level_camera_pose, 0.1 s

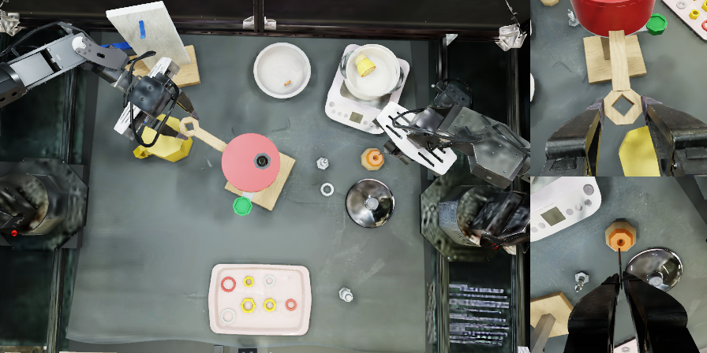R 259 731 116, -2 100 2, 75 3 -66, 2. L -138 691 155, 64 65 -40, -54 0 -84, 36. Camera 860, 1 100 9, 100 -1 0
R565683279498600502575503434002 L466673289564565460446500416036

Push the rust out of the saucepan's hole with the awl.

R565684279500600501575500434000 L466674289564565459447499415000
